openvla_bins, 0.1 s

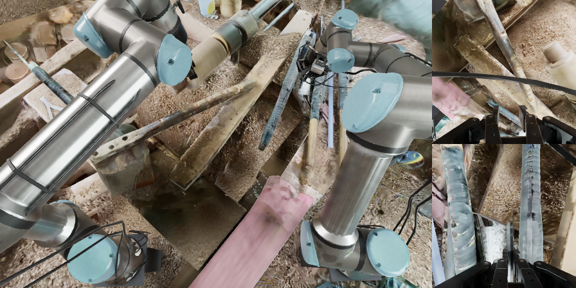R 375 -284 1108, -12 36 92, -93 -38 2, 11. L -69 -210 738, 29 35 89, -19 -89 41, 36. Camera 968, -2 -42 -91

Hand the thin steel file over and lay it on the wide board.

128 126 124 128 128 128 0 128 128 128 128 128 128 103
